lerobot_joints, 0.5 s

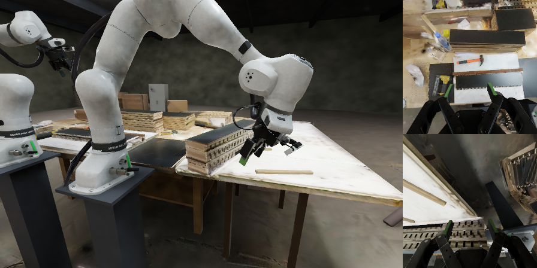R joints -53 29 -34 -113 31 114 15, 99 -797 96, 19 32 -93, -88 47 -2, 91. L joints 4 -63 7 -160 1 125 11, 347 332 403, 48 -2 -88, -2 -100 1, 91. Camera -503 -818 355, 91 30 -27, 31 -95 0
{"right_j1.pos": -52.6, "right_j2.pos": 28.8, "right_j3.pos": -34.2, "right_j4.pos": -112.8, "right_j5.pos": 31.2, "right_j6.pos": 114.2, "right_j7.pos": 15.3, "right_grip.pos": 100, "left_j1.pos": 4.0, "left_j2.pos": -63.0, "left_j3.pos": 7.1, "left_j4.pos": -160.1, "left_j5.pos": 0.9, "left_j6.pos": 125.4, "left_j7.pos": 11.5, "left_grip.pos": 100}

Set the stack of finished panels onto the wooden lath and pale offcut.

{"right_j1.pos": -56.7, "right_j2.pos": 22.8, "right_j3.pos": -40.4, "right_j4.pos": -124.4, "right_j5.pos": 38.2, "right_j6.pos": 103.2, "right_j7.pos": 35.7, "right_grip.pos": 100, "left_j1.pos": 4.0, "left_j2.pos": -63.0, "left_j3.pos": 7.1, "left_j4.pos": -160.1, "left_j5.pos": 0.9, "left_j6.pos": 125.4, "left_j7.pos": 11.5, "left_grip.pos": 100}
